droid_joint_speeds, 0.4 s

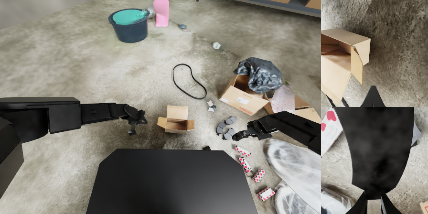R joints -25 52 56 -62 35 54 -1, 423 -502 115, 3 -16 -99, 98 22 -1, 14. L joints 48 -38 -100 76 -61 -7 29, 474 135 155, -2 -57 -82, 1 82 -58, 0. Torso joints 326. Base. Camera 216 27 768, 51 3 -86, 2 -100 -2

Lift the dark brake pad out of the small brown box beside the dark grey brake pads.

[-0.01, 0.02, 0.05, 0.07, 0.07, -0.07, -0.10, 1.00, 0.00, 0.00, 0.00, 0.00, 0.00, 0.00, 0.00, 1.00, 0.000, 0.000, 0.000, 0.000]
